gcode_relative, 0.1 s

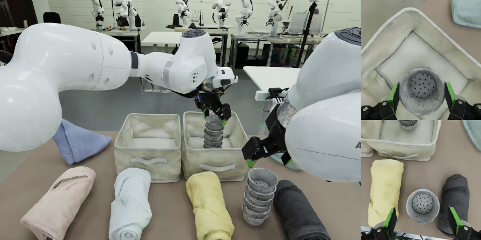R 344 -228 205, 41 7 -91, 17 -99 0, 87. L 631 -138 164, 29 -30 -91, -71 -70 0, 75. Camera -103 -22 562, 88 2 -48, 3 -100 2

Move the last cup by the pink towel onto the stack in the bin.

T2 G91 G1 X0.2 Y-0.1 Z-1.1 A0.0 B0.0 C0.0 S40.0
